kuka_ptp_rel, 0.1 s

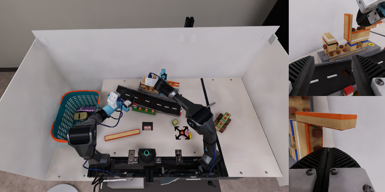R joints 37 115 -101 -41 54 -25, 489 -65 165, 70 -12 -71, 70 -11 71, 0. L joints 5 89 -30 57 -56 -30, 382 153 161, 76 -63 -18, -64 -77 -1, 59. Camera -196 35 1006, 56 2 -83, 0 -100 -2

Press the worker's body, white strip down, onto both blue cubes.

R: PTP_REL {A1 0.02, A2 0.01, A3 0.11, A4 -0.05, A5 -0.03, A6 0.13}
L: GRIP(59.5)
